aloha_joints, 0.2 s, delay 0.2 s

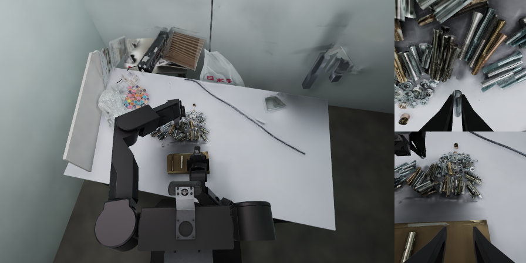R joints 2 1 48 -120 28 -41 75, 325 -37 126, 80 -1 -60, -1 -100 0, 31. L joints 80 -8 -111 55 -56 -48 48, 568 77 56, 8 2 -100, -10 100 1, 9. Camera -5 -43 1144, 41 1 -91, -3 -100 -2
[1.389, -0.135, -1.945, 0.963, -0.979, -0.837, 0.835, 0.09, 0.031, 0.015, 0.835, -2.089, 0.493, -0.707, 1.307, 0.31]

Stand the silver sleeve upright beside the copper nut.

[1.360, -0.106, -1.680, 0.585, -0.679, -1.133, 0.865, 0.03, 0.031, 0.015, 0.835, -2.089, 0.493, -0.707, 1.307, 0.32]
